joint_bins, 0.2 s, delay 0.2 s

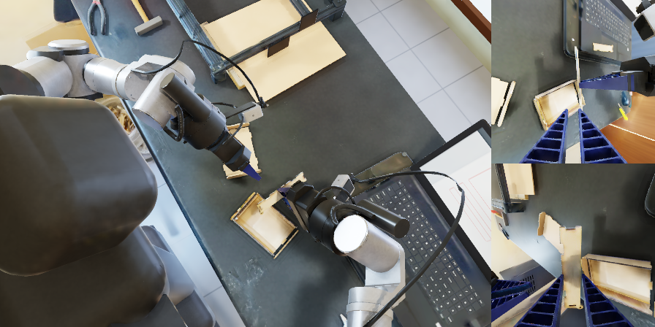R joints -56 -66 59 -96 -115 55 -66, 350 -97 122, 0 67 -74, 1 -74 -67, 27. L joints -29 37 -33 -131 48 72 21, 320 -30 162, 32 -64 -69, -4 -74 67, 16. Camera 159 -212 1043, 17 24 -96, 81 -59 0

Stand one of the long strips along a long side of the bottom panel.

127 131 128 131 127 128 128 54 131 124 128 130 124 126 130 39
